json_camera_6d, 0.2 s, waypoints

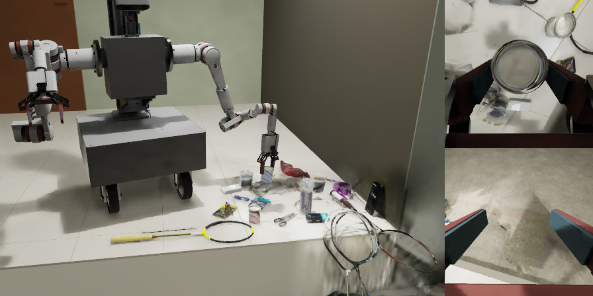R -527 -74 1173, 30 84 -45, -92 13 -37, 78. L 220 116 1939, -6 95 29, -80 13 -59, 58. Base. Camera 977, 0 -94 -34
{"right": {"position": [-0.527, -0.074, 1.173], "rotation": [0.251, -0.526, -0.813, -0.922, 0.128, -0.367], "gripper": 0.078}, "left": {"position": [0.220, 0.116, 1.939], "rotation": [0.601, 0.270, -0.752, -0.797, 0.127, -0.591], "gripper": 0.058}, "base": [0.000, 0.000, 0.000]}

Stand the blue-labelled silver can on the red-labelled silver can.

{"right": {"position": [-0.527, -0.073, 1.173], "rotation": [0.260, -0.522, -0.812, -0.920, 0.121, -0.372], "gripper": 0.078}, "left": {"position": [0.175, 0.132, 1.873], "rotation": [0.396, 0.307, -0.866, -0.918, 0.100, -0.384], "gripper": 0.041}, "base": [0.000, 0.000, 0.000]}
